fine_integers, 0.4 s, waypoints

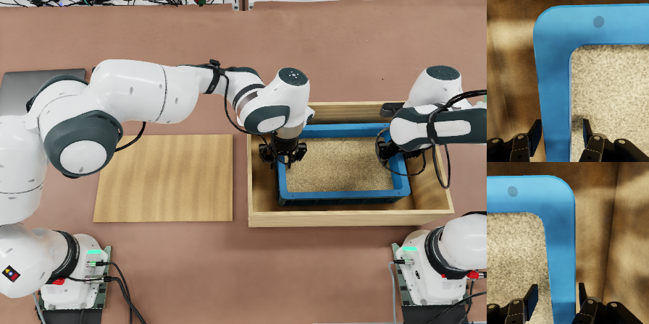R 271 -447 65, -25 -3 -97, 2 -100 3, 52. L 268 -96 62, -25 0 -97, 1 -100 0, 52. Camera -88 16 1033, 35 0 -94, -1 -100 -1
27128,-44701,6456,30851,182,-3903,5229,26763,-9595,6225,-31148,-147,4030,5200

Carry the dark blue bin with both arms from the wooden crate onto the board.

27152,-44804,6456,30819,247,-3888,5194,26710,-9458,6325,-31134,-128,4005,5198
